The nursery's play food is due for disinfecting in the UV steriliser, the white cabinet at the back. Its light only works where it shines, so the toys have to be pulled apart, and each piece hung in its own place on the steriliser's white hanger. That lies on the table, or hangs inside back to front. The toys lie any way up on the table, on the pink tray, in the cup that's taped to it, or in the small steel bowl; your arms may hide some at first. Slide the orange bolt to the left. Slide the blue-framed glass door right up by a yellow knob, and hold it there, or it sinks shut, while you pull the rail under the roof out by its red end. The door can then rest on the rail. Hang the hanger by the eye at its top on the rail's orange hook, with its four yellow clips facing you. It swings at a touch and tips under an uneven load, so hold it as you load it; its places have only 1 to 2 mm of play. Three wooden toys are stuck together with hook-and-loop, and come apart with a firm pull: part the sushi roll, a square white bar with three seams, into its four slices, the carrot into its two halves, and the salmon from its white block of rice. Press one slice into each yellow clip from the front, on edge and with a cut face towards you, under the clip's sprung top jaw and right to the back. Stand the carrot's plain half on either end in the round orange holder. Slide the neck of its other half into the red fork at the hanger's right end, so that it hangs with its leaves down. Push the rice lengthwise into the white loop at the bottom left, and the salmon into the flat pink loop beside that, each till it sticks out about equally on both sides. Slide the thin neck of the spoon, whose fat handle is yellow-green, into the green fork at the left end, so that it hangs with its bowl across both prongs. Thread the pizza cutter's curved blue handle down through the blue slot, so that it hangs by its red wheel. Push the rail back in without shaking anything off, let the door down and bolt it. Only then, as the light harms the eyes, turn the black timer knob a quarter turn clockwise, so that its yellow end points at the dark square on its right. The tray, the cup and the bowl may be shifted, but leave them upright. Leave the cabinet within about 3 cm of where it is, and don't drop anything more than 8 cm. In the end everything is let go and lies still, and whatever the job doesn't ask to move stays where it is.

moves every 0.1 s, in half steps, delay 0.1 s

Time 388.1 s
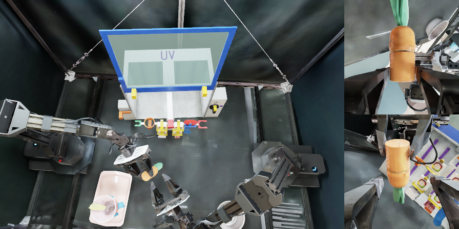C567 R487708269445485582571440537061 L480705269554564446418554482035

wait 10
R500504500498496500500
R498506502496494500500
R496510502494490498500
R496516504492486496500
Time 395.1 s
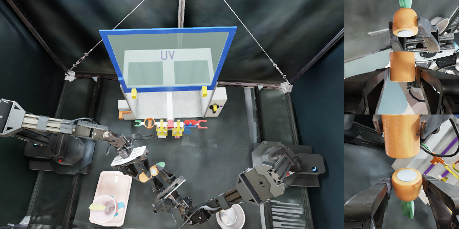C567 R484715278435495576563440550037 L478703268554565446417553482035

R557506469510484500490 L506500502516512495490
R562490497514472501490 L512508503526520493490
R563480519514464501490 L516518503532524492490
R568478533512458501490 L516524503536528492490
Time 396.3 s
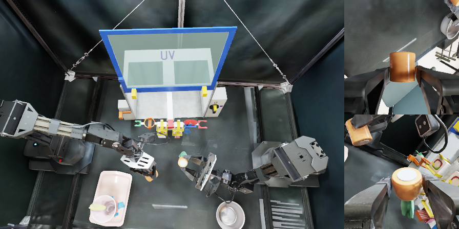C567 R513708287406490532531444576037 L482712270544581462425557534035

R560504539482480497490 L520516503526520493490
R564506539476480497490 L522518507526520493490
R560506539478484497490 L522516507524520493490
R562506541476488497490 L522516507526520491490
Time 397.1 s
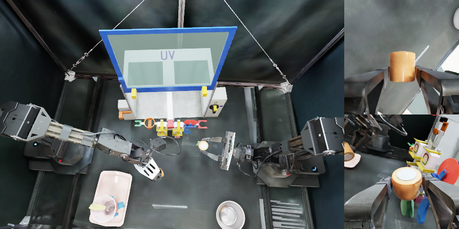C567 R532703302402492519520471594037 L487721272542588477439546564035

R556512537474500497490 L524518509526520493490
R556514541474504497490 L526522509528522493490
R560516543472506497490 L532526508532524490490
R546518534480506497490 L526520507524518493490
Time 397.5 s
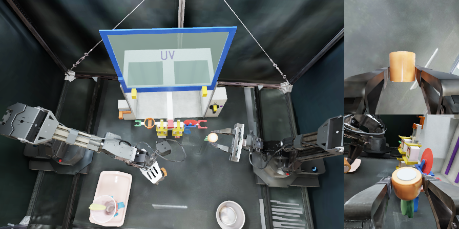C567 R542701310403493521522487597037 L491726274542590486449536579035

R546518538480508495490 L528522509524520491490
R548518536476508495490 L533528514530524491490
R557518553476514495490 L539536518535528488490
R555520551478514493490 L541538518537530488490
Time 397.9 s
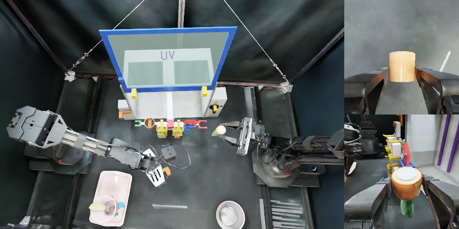C567 R551700318404494528528498596037 L495732277544590496461523589035

R538520534484510493490 L539540518533530488490
R523520519488506493490 L537536518530526491490
R508520506490500494490 L531524513522518491490
R504518504490500496490 L522520507516512493490
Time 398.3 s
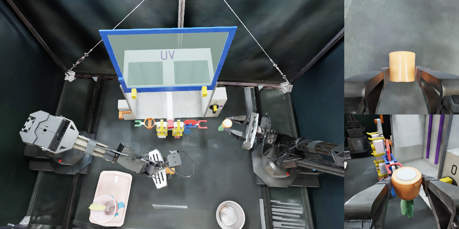C567 R556701323405498532532501595037 L499740281547588505476508597035

R502514506492502498490 L518518501510510494490
R500514504492502498490 L514516499508508496490
R500512504492502498490 L512512501506506496490
R500512504492502498490 L510510500504504496490
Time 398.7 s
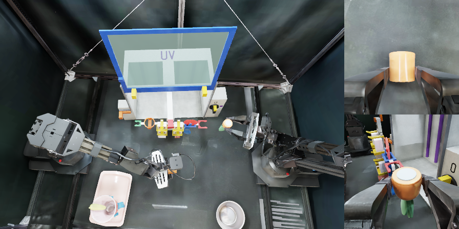C567 R556701323405498532532501595037 L501745281549587508480503598035

R500514502492500498490 L510506496
R500514502490500498490 L506510496
R500514504490500498490 L502512496
R500512506492502500490 L502508496
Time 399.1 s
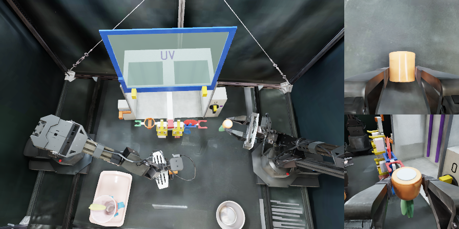C567 R556701322405499531531502595037 L502747281550586508480503598035

R500512506492502500490 L500506500
R498514506492502500490
R500514504492502498490
R500514504492502498490
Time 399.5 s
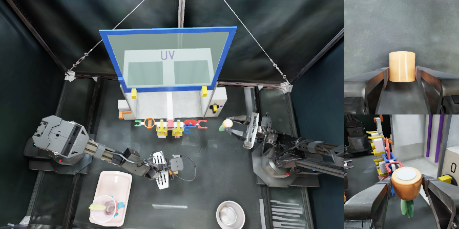C567 R556701323405498532532502595037 L502747281550586508481503598035

R498514502492500498490
R498514502492500498490
R500514504492500498490
R498514502492500498490
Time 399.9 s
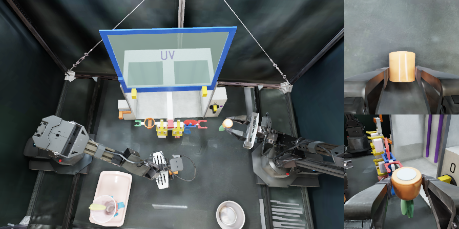C567 R556701323405498532532501595037 L502748281550586508481502598035

R498514504492502498490 L500496498
R500514506492502498490 L500496498
R498514504492502498490 L500496498
R500514504492500498490
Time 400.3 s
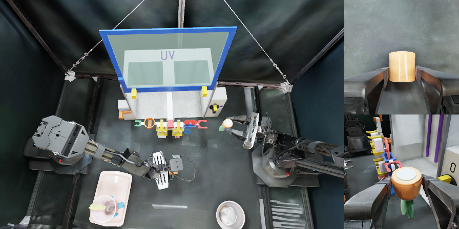C567 R556701323405499532532502595037 L502748281550586508481502598035

R500512504492500498490
R498512502492500498490 L502496500
R498512506492502500490
R498512504494502500490
R498512504492502498490 L502496500
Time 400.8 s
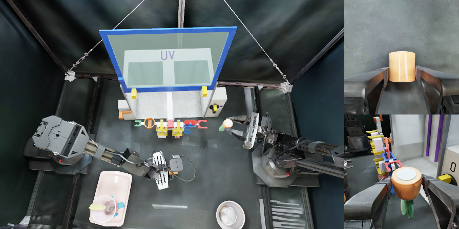C567 R556701323405498532532502595037 L502748281550586508481502598035

R498514502492500498490
R498514502492500498490
R498512502492500498490
R500514504492500498490
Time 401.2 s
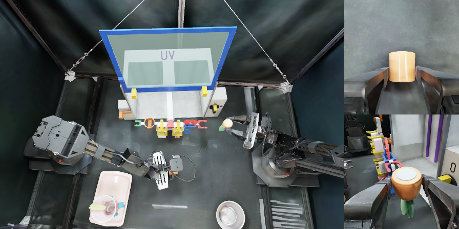C567 R556701323405499532532502595037 L502748281550586508481502598035

R498514502492500498490
R500512504492502500490
R500512506492502500490
R500514504492502498490
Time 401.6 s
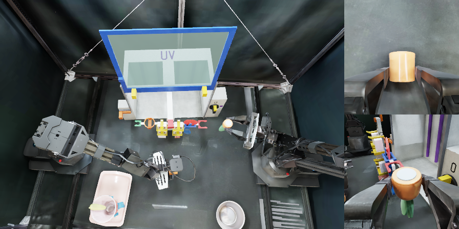C567 R556701323405498532532502595037 L502748281550586508481503598035

R498514504492502498490
R498514504492502498490
R498514502494500498490
R500514502494500498490
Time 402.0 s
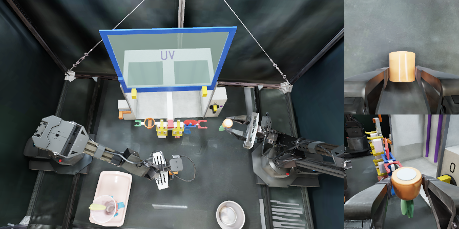C567 R556701323406498533533502594037 L502748281550586508481503598035

R500514502494500498490 L502502500
R500514502492500498490 L500506500
R500514504492502498490 L500508500500500500521
R500514504492502498490 L498512500500500502521
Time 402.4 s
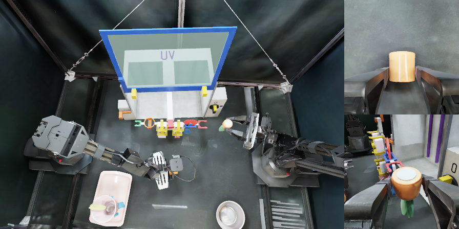C567 R556701323405498532532502595037 L502747281551586508481503598036

R500516504492502498490 L498512500500500502518
R500514504492502498490 L498514500
R500514504492502498490 L494506500
R500514502492500498490 L490502500
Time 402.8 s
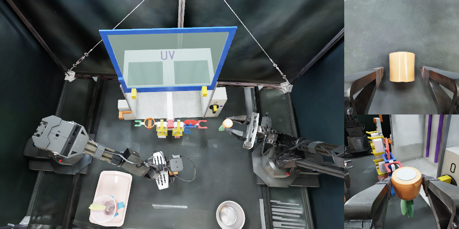C567 R556701323405498533532502595037 L502747281551586508481503598054

R500514502492500498490 L478480499
R498514502492500498490 L470456495
R500514504492502498490 L464432502498504494500
R500514504492502498490 L458422506498504490500
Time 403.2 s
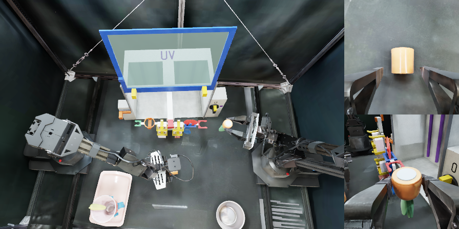C567 R556701323405499532532502595037 L498740280551586507482503598054

R500514506492502498490 L457404520495508478508
R500512504492502500490 L457396532494510468508
R500514504492502498490 L456396542494512462505
R498512504492502498490 L458402548496512460500
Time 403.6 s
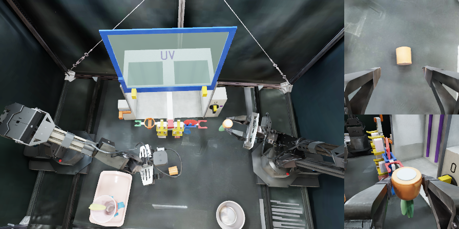C567 R556701323405498532532502595037 L491721284566575501488509599061

R498514504492500498490 L456412548498512458500
R498514502492500498490 L454418548500510458500
R498514502492500498490 L452428548502508460500
R500512504492500500490 L450436552504508460500
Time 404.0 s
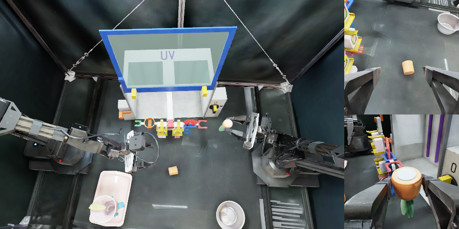C567 R556701323405499532532501595037 L483703292584554495498512599061

R500514504492502498490 L453450554508506464500
R500514506492502498490 L453464554510504465500
R500514506492502498490 L464484542511502477500
R500514504492502498490 L464500548509498482500
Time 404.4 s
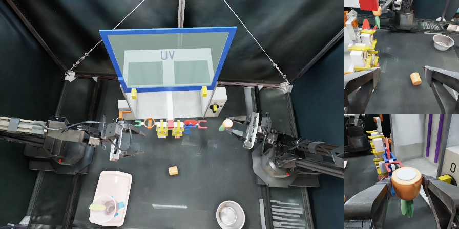C567 R556701323405499532532501595037 L474693301594533495504505600061

R498512504492500500490 L461514556511496483500
R498514502492500498490 L463516558511494485500
R500514504492502498490 L469532554508494494500
R500514504492502498490 L474548547506496502500
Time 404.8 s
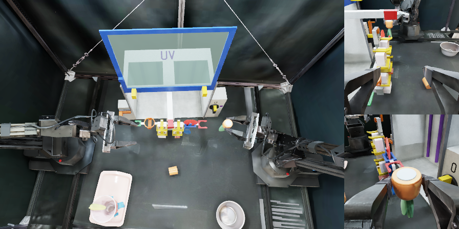C567 R556701323405499532532502595037 L467693310597523499501498600061

R500512504492502498490 L480552545502496506500
R498514504492500498490 L484548537500496508500
R498514502492500498490 L487542527498496508500
R500514504492502498490 L493540520496496508500
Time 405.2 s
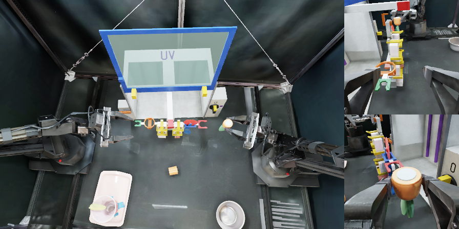C567 R556701323405499532532502595037 L464698317597522502499494600061

R500514504492502498490 L495540518494498508500
R498514504492500498490 L497538516494498508500
R498514504492500500490 L497534516492498508500
R500514504492502498490 L499532512494498508500
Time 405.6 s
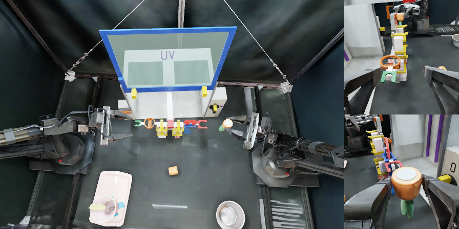C567 R556701323405499532532502595037 L463701319597524503499494600061

R500512504492502498490 L499532516492496508500
R500512504494502498490 L497534514492498508500
R498514504492500498490 L499528512494498508500
R498514504492500498490 L498524508494498506500
